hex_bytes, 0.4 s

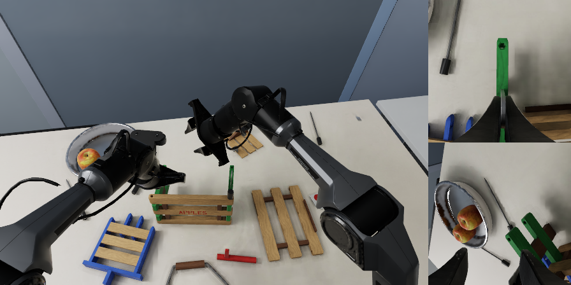R -50 531 460, -54 77 33, 44 59 -67, 43. L -145 600 387, 5 91 41, 100 -1 -10, 3. Camera 746, 0 76 65, 100 0 0

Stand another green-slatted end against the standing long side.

8008008008008008008F681E7E280D80E8017E3FFF
